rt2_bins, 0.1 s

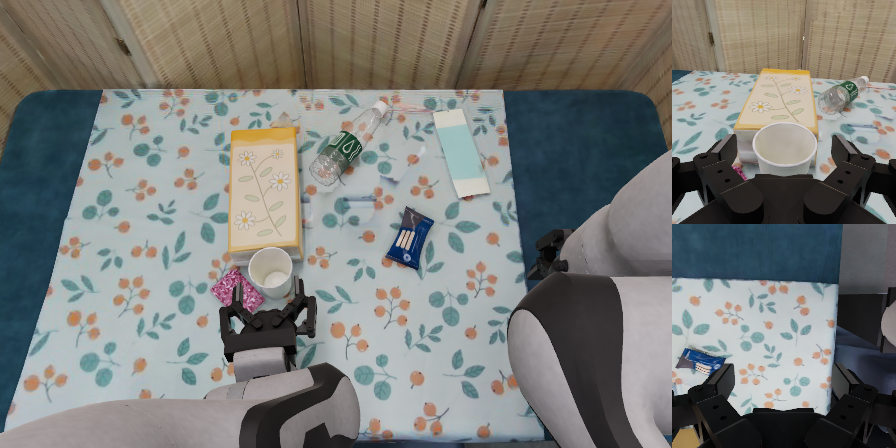R 330 -253 302, -2 0 -100, -100 1 2, 85. L 419 105 130, 94 10 -33, 11 -99 1, 85. Camera 201 -12 870, 40 1 -92, -1 -100 -1

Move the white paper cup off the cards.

0 128 128 128 128 128 128 0 128 128 128 129 129 128 0
